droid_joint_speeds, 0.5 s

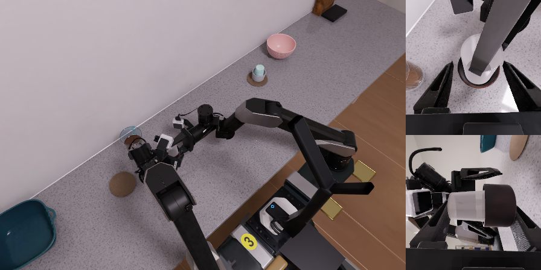R joints 38 153 -99 -57 50 84, 408 150 116, 4 100 0, -1 0 -100, 75. L joints -9 114 -57 -14 -41 41, 409 155 103, 37 -73 -57, -90 -44 -1, 78. Camera -50 417 1024, 40 -37 -84, -67 -74 0

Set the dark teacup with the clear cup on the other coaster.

[0.00, 0.00, 0.00, 0.00, 0.00, 0.00, 0.24, 0.00, 0.01, -0.02, 0.01, 0.01, 0.01, 0.49]
